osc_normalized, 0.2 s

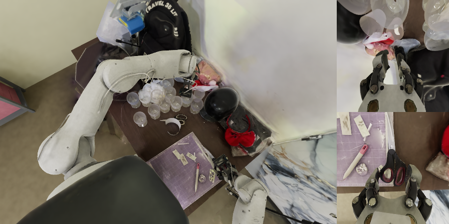R 420 -194 52, 8 51 -86, 99 -16 0, 72. L 626 275 171, 31 -1 -95, -49 85 -17, 21. Camera 206 0 997, 22 24 -95, 74 -67 0

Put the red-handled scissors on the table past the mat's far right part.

[0.192, -0.100, -0.067, -0.006, 0.000, 0.002, 0.48, 0.000, 0.000, 0.000, 0.000, 0.000, 0.000, 0.63]
